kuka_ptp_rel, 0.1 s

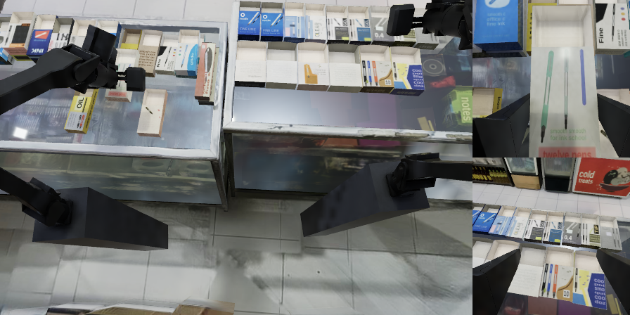R joints 1 71 73 -45 0 1, 353 -469 256, 73 1 -68, 0 -100 -1, 86. L joints -32 97 68 -36 -11 -21, 351 292 84, 45 -7 -89, -15 -99 0, 63. Camera -159 -5 833, 32 -2 -95, -8 -100 -1

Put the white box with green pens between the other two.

L: PTP_REL {A1 -0.57, A2 -5.17, A3 -4.83, A4 -0.30, A5 -0.24, A6 -0.53}
L: GRIP(59.2)
